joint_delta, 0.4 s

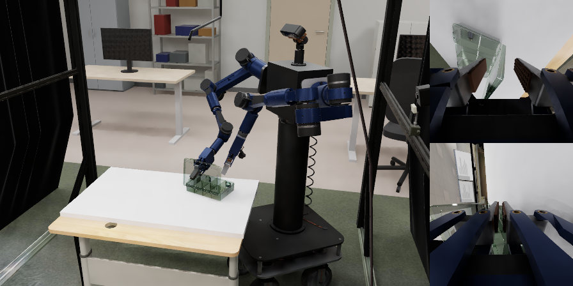R joints 133 -62 96 132 46 -157, 455 -78 39, 72 61 -34, -22 -27 -94, 5. L joints -1 43 -115 107 -59 -59, 378 154 161, 34 -21 -92, 52 86 -1, 45. Camera 980 1676 882, -32 -88 -34, -94 34 0

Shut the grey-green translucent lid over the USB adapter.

R499500501500497502495 L492540545488499511501
